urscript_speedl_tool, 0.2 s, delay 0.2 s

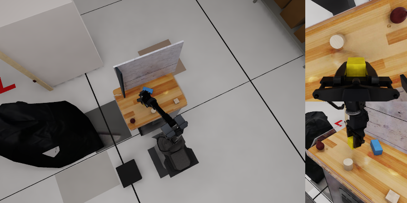R -18 1087 314, 1 100 0, -100 1 -7, 33. Camera 1151, 2 96 28, 100 -2 0

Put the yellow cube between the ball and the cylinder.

speedl(in_tool([0.091, 0.038, 0.044, 0.01, -0.01, -0.43]), a=5)
rq_move(255)
